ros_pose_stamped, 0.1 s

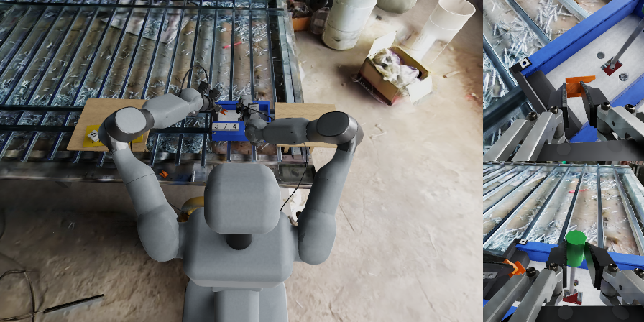R 724 -4 247, 90 18 -40, 20 -98 0, 22. L 721 105 184, 53 -34 -78, -54 -84 -1, 15. Camera -197 8 1206, 51 -1 -86, 2 -100 3
right_pose: {position: {x: 0.7242, y: -0.0040, z: 0.2471}, orientation: {x: -0.831, y: -0.082, z: -0.547, w: 0.056}}
right_gripper: {position: 0.0223}
left_pose: {position: {x: 0.7209, y: 0.1048, z: 0.1837}, orientation: {x: 0.904, y: -0.268, z: 0.321, w: 0.091}}
left_gripper: {position: 0.0153}

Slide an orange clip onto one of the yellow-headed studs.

right_pose: {position: {x: 0.7251, y: -0.0053, z: 0.2489}, orientation: {x: -0.831, y: -0.082, z: -0.548, w: 0.055}}
right_gripper: {position: 0.0000}
left_pose: {position: {x: 0.7266, y: 0.0938, z: 0.1748}, orientation: {x: 0.904, y: -0.272, z: 0.316, w: 0.093}}
left_gripper: {position: 0.0000}
